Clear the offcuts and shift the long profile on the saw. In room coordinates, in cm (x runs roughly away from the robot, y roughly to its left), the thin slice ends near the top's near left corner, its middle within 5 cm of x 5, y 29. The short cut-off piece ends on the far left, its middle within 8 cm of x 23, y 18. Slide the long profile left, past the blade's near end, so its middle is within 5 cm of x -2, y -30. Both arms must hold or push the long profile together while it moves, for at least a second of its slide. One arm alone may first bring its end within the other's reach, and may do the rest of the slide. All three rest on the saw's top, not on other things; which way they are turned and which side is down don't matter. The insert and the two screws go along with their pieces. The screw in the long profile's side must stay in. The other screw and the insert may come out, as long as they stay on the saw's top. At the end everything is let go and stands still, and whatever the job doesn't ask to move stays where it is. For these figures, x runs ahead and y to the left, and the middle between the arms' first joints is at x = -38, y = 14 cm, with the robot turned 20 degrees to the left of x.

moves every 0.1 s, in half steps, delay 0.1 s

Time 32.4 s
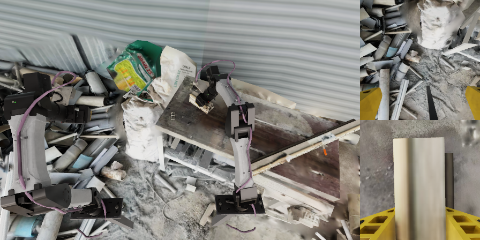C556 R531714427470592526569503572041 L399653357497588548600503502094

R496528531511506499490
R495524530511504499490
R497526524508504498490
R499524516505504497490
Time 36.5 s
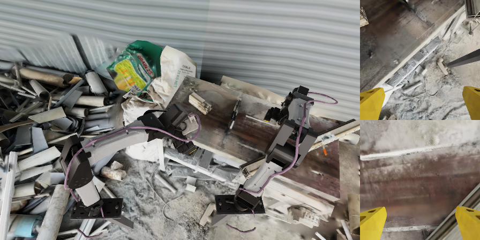C556 R624699380512597523584503446078 L515686353556580522536500407088

R664494421488576499500 L683518481505564479500
R646500421487570502500 L666516478503560480500
R628498426487564502500 L646518475501556484500
R597496439489552501500 L607518472499546489500
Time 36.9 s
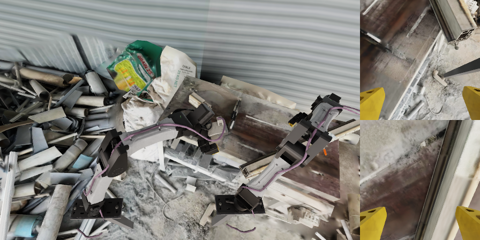C556 R650699369517597515558503418078 L544691354566574507509501400088

R575494448491542500500 L582518472497540495500
R543494465491526500500 L542516472496528500500
R521494476492516497500 L518512473494518501500
R511494483492508497500 L497512472493512504500
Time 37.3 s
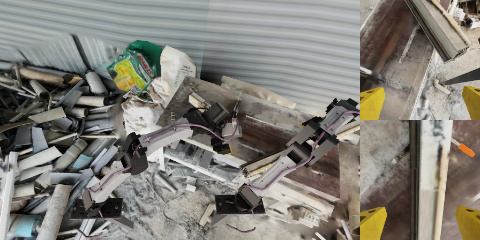C556 R660700363517598510541503409078 L557693354570571498494503400088

R511494486493506495500 L500508478495510503500
R512494487493504495500 L502506481496508502500
R512494487493504495500 L503504483496508500500
R512494487493504495500 L505502484497508499500
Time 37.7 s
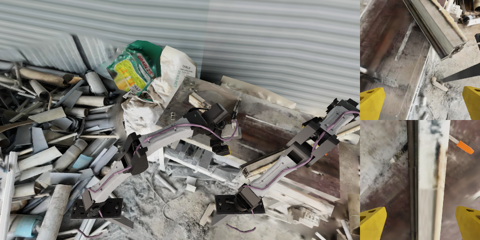C556 R660700363516598510540502408078 L557694353569572496492501400088

R512494489493504495500 L505502484497508499500
R512492489495504494500 L506502486497506499500
R512492489495504494500 L506500486497506499500
R514492488495504494500 L506500486496506497500
R514492488495504494500 L506500486496506497500
R514492488495504494500 L506500486496506497500
R514492488495504494500 L506502486496506497500
R512492489495504494500 L506502486496506497500
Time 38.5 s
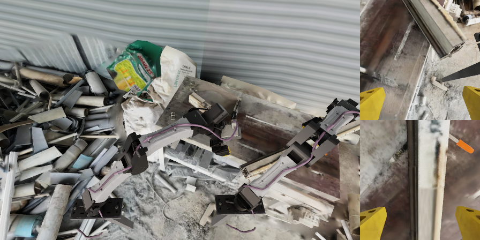C556 R660700363516598509540502408078 L556694352569573495492501400088

R513492491495504494500 L507502487499506498500
R510494493495504496500 L506502490
R508496494 L506502490
R506498495 L506502490
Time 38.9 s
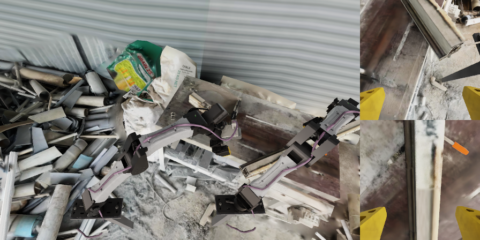C556 R661699362518598508539500408078 L556694352569572494491501400088

R506500495 L506502490
R506500495 L506502490
R507500496 L504502491
R507500496 L505502493
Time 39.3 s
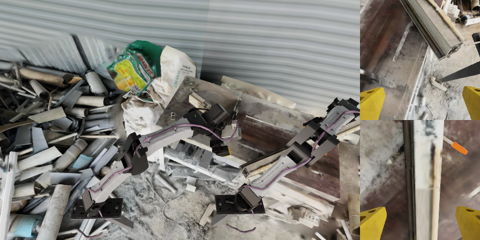C556 R661699362518598508539500408078 L557693352569572494490501400088

R507500496 L504502494
R507500496 L504502494
R507514496 L504502494
R509530495 L504502494
R509554495 L504502494
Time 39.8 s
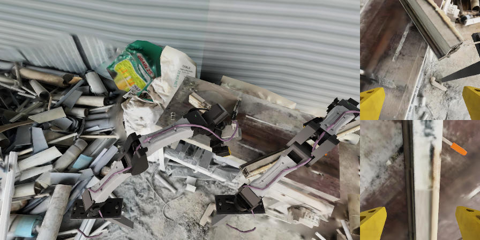C556 R661699362518598507538500408078 L557693351569572494490501400088

R508576494 L504502494
R510584493 L504502495
R514584497 L503502496
R516574501 L504502498
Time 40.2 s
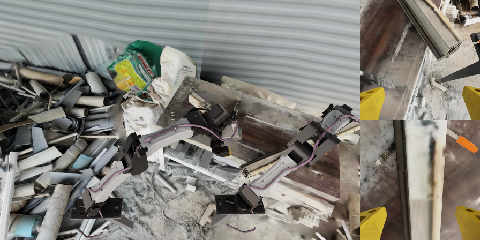C556 R661709361517598505538499407078 L557693351569572493490501401088

R516564501502502495500
R514548502
R512538501
R508524498503500496460
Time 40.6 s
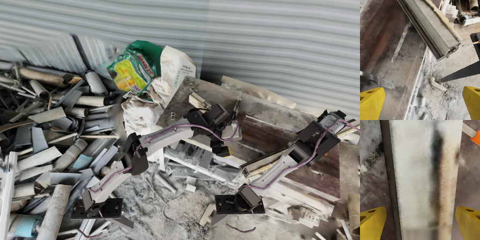C556 R663718361518598506537499407078 L557693351569572493489500401088

R504518495501500497460
R502514495500500500460
R497510504503500501460
R497512504503500501460
